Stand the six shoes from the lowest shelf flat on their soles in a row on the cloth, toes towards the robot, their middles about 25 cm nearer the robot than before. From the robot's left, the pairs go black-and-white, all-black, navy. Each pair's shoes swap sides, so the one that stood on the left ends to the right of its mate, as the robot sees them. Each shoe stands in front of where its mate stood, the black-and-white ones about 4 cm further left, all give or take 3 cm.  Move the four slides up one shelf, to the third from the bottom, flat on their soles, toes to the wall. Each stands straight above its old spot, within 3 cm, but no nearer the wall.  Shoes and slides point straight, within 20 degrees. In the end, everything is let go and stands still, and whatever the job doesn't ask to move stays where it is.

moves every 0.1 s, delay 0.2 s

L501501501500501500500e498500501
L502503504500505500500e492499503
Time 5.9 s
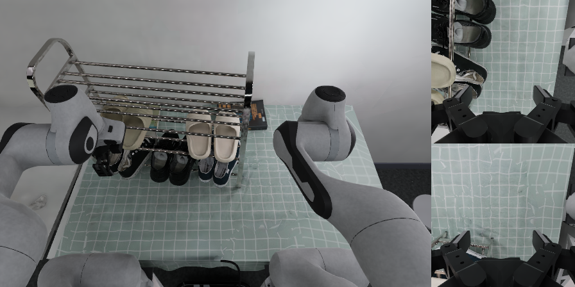C557 R567693352499600501501501400085e567615232 L414685350499600504502504400085e416616227

L505506508501509500500e483497506
L507510513501513500500e474495511
L511514516501517501500e469495515
L515518518501520501500e467494520
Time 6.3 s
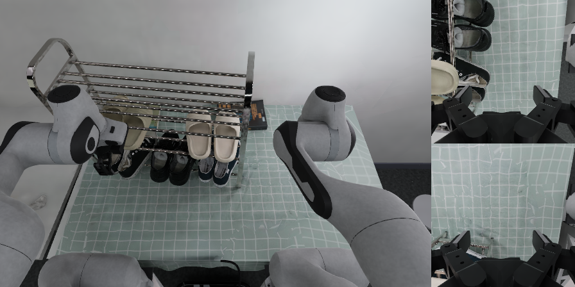C557 R567693352499600501501501400085e567615232 L416687352500600505489505401085e411615230

L519521520502522501500e466495524
L522524520502524501500e467495528
L525526519502526502500e470496533
L529529517501526503500e475496537
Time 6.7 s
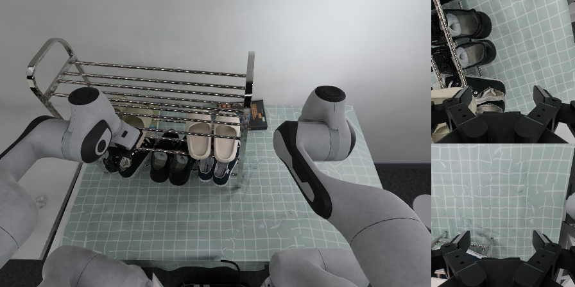C557 R567693352499600501501501400085e567615232 L424695360500600507457506410085e399613240

L531530515501526503500e480496538
L532529513501525503500e485497538
L531527510502524502500e490498535
L529525507502522503500e494499532
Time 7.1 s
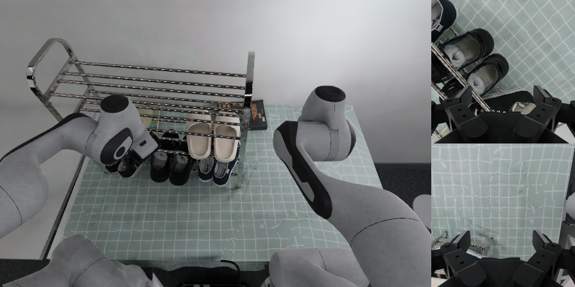C557 R567693352499600501501501400085e567615232 L438708365498600509425505434085e391611254

L525523504501519503500e498499528
L521519503501516502500e500499524
L516513503501512501500e501499517
L508508502501506501500e501500509
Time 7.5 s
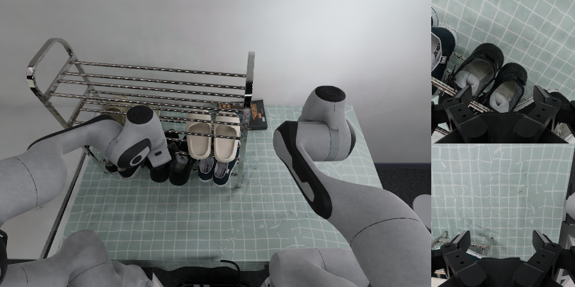C557 R567693352499600501501501400085e567615232 L449717366498599512409503459085e389611265

L502503501e500500504
hold
hold
hold
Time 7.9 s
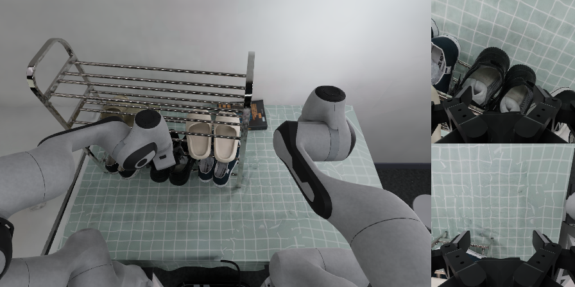C557 R567693352499600501501501400085e567615232 L451719366498599513407502464085e390611268

hold
L500502501500500500481
L500505501500500500481
L499507502500500500465
L500508502500500500474
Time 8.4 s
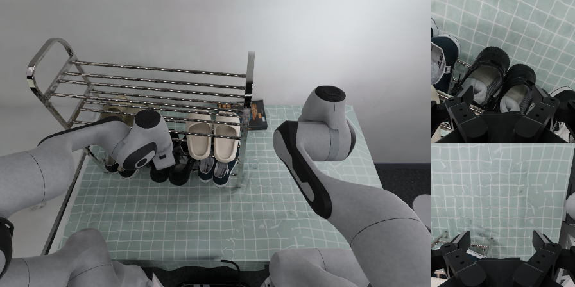C557 R567693352499600501501501400085e567615232 L451719367498599513407502464073e390611269

L500511502500500500467
L500515502500500500476
L499525503500500500485
L499531504500500500494
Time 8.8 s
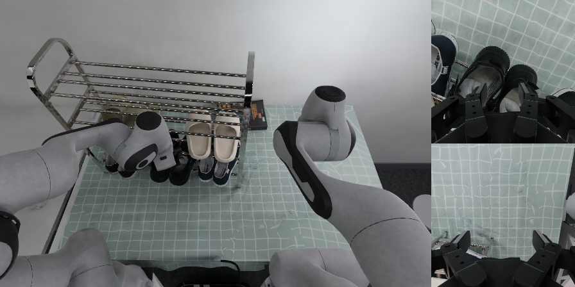C557 R567693352499600501501501400085e567615232 L451724367497599513407502464036e394610271

L500532504
L501526504
L501519504
L500510502500500499479
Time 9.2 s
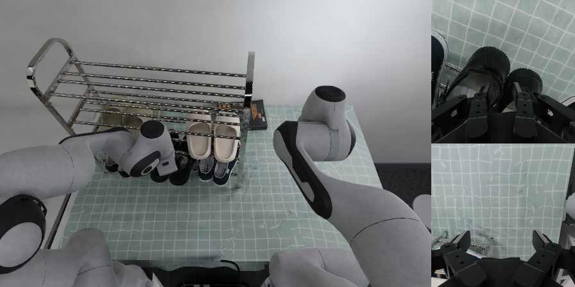C557 R567693352499600501501501400085e567615232 L451736369497599513407502464030e401608277

L500504500500500500479
L499500500500500500473
L499499500500500500482
L499498498499500500491
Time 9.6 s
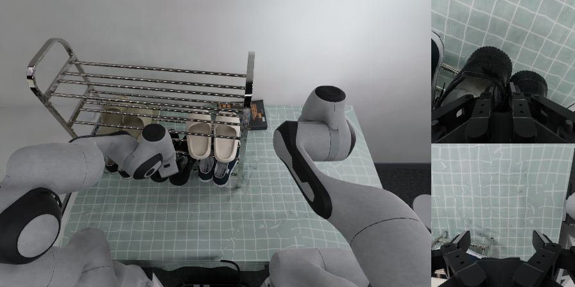C557 R567693352499600501501501400085e567615232 L451738369497599513407502464009e405608279

L499497497499500500494
L499490488497500500494
L498485480496500500494
L498488485
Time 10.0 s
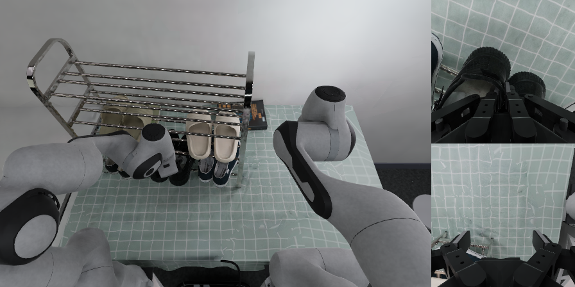C557 R567693352499600501501501400085e567615232 L450737367497599511407501464006e403608278

L497495497
L499502502
L501501502
L501498502
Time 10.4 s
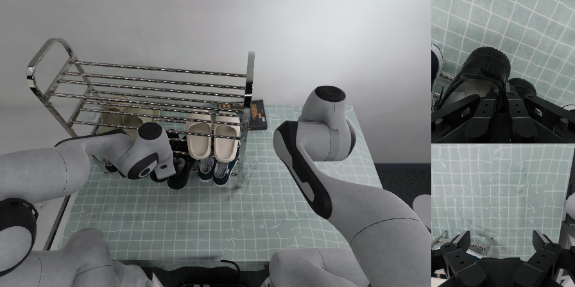C557 R567693352499600501501501400085e567615232 L449735363497600508407500464006e397609274

L501498501
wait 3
L498496485496501502494
L495494471493502503494
L494491462491502503494
L495494479496501502494
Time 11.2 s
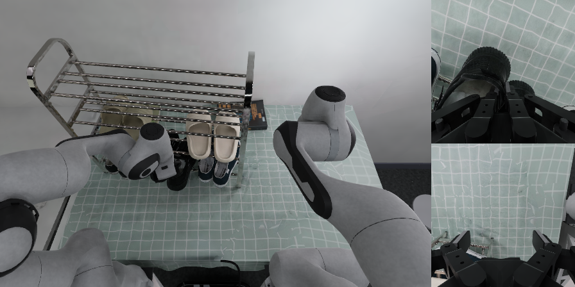C557 R567693352499600501501501400085e567615232 L449734357494600503406495465006e395609273

L494493480496500502494
L495491474496500502494
L493487463494500502494
L495491477496500500494
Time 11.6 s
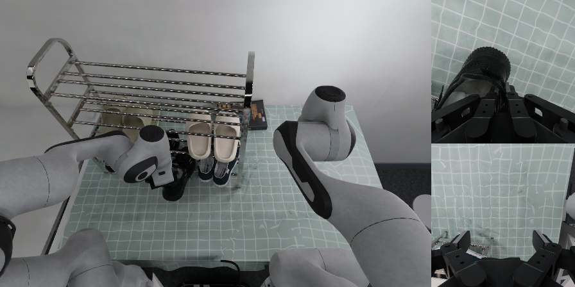C557 R567693352499600501501501400085e567615232 L446731347491599495406490467006e387612267

L495491480497500501494
L496488476496500501494
L494482465495499501494
L494488479497499499494
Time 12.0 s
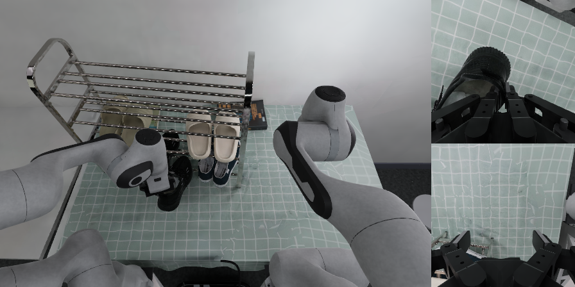C557 R567693352499600501501501400085e567615232 L444726336489599490406486468006e378616260

L494480477499497499494
L495469469499494499494
L494452464501490498494
L494449472504488497494
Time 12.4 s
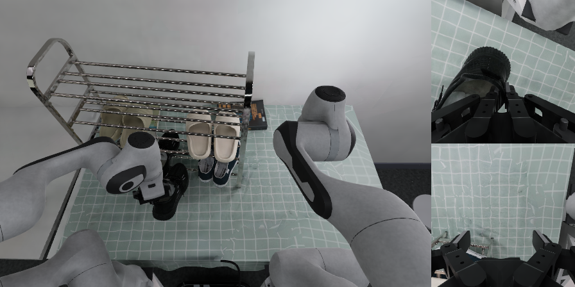C557 R567693352499600501501501400085e567615232 L442717325491599486408486463006e369624249

L496450478505488497494
L499449478505487497494e487530473
L499469487503469500494
L499491496501452503494
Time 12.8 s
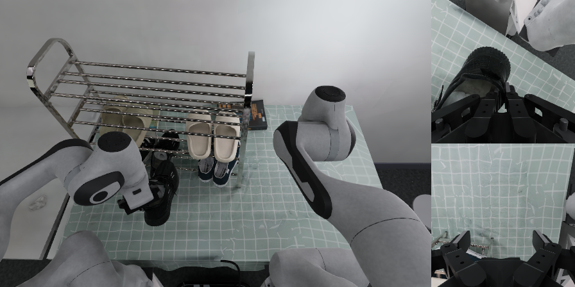C557 R567693352499600501501501400085e567615232 L440696315499600492417494445006e362636233

L501507502499447505494
L503503501500448504494
L501497499501448504494
L501498499501448504494
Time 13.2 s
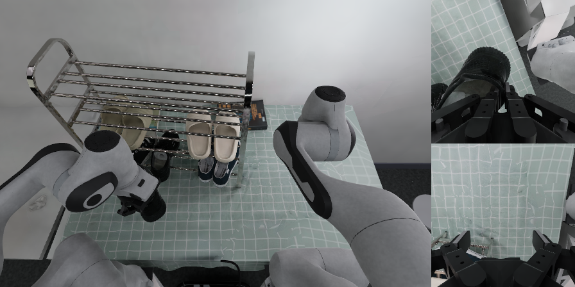C557 R567693352499600501501501400085e567615232 L439694314499600492479492403006e371636222

L502506506501463503495
L503513513502478502495
L504517516502482501495
L503517515502482500495
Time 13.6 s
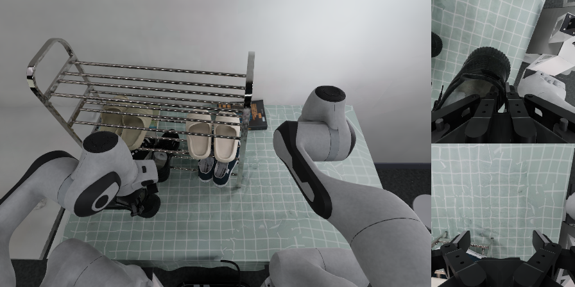C557 R567693352499600501501501400085e567615232 L439696316499600494536494407006e383634214

L501515514502482500495
L501515515502482501495
L502515514502482501495
L503514514502482500495
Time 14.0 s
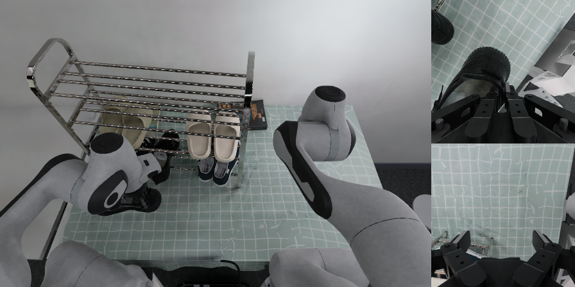C557 R567693352499600501501501400085e567615232 L440703322500600497561497421006e390629215

L501514513502482500495
L501514512502482500495
L502514512502482500495
L502513511502482499495
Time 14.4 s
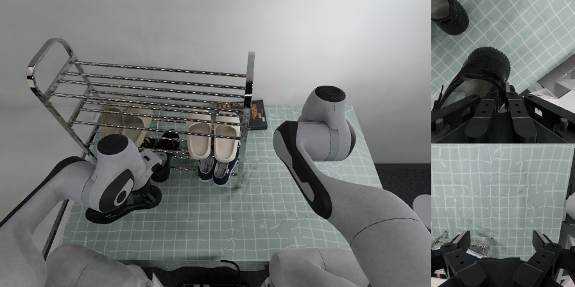C557 R567693352499600501501501400085e567615232 L441708327501600499578499438006e396626217

L501513511502481499495
L501513510502481499495
L501513509502482500495
L501512508501482500495
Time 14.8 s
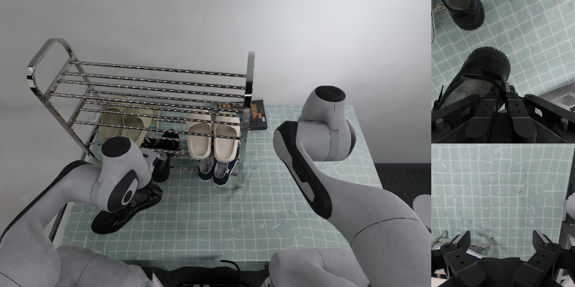C557 R567693352499600501501501400085e567615232 L441714332502600503594499465006e403622219

L501511508501482499495
L501512509502482498495
L501513509502482499495
L501515508502482499495
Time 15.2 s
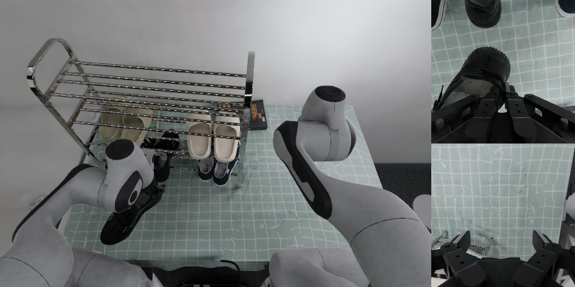C557 R567693352499600501501501400085e567615232 L441719335502600506600498492006e408620222

L501517511502482498495
L501520513502482498495
L501527515501485499495
L503531517501488499495
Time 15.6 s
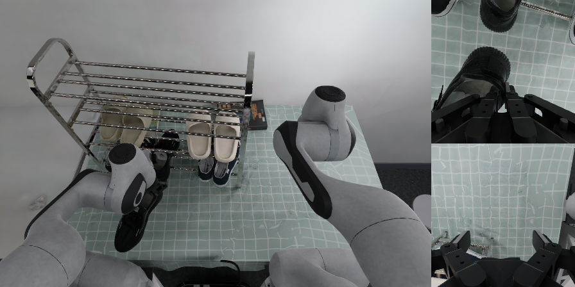C557 R567693352499600501501501400085e567615232 L442726339503600509598495520006e413616229

L503528516501491498495
L502528515500494499495
L501529515500497500495
L502530515500498500495
